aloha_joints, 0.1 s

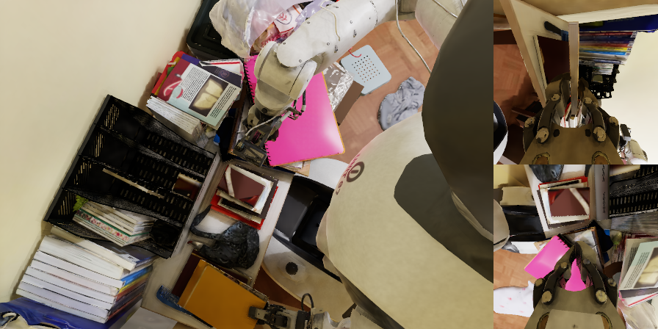R joints -22 -46 11 -116 -24 -21 67, 309 -35 192, -1 43 -90, 100 4 0, 0. L joints 154 -97 -92 -103 -2 -43 12, 88 330 99, 88 37 -29, 29 5 95, 11. Camera 229 135 987, 8 -14 -99, -85 -52 0
[2.696, -1.697, -1.607, -1.803, -0.041, -0.743, 0.204, 0.09, -0.381, -0.799, 0.190, -2.028, -0.421, -0.370, 1.167, 0.00]

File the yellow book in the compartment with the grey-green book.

[2.697, -1.697, -1.607, -1.809, -0.040, -0.752, 0.203, 0.00, -0.381, -0.799, 0.190, -2.028, -0.421, -0.370, 1.167, 0.00]
